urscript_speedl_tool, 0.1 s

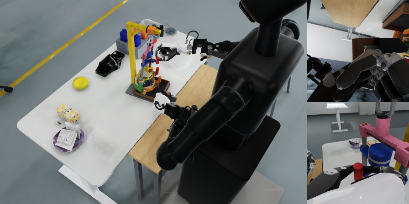R 25 888 989, -79 22 -57, -59 0 81, 15, tips -15 126 190, -16 169 200, -26 128 150, -48 134 143, -69 139 137. L 85 979 825, 47 24 85, -88 20 43, 19, tips 57 136 191, 60 178 200, 60 135 146, 80 139 136, 101 145 128. Camera 1143, 0 78 62, 100 0 0

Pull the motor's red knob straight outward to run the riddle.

speedl(in_tool([0.000, -0.023, -0.012, 0.00, 0.00, 0.00]), a=5) # right
rq_move(255) # right
set_thumb([0.000, 0.000, 0.000]) # right
set_index([0.000, 0.000, 0.000]) # right
set_middle([0.000, 0.000, 0.000]) # right
set_ring([0.000, 0.000, 0.000]) # right
set_little([0.000, 0.000, 0.000]) # right
speedl(in_tool([0.000, 0.000, 0.000, 0.00, 0.00, 0.00]), a=5) # left
rq_move(255) # left
set_thumb([0.000, 0.000, 0.000]) # left
set_index([0.000, 0.000, 0.000]) # left
set_middle([0.000, 0.000, 0.000]) # left
set_ring([0.000, 0.000, 0.000]) # left
set_little([0.000, 0.000, 0.000]) # left
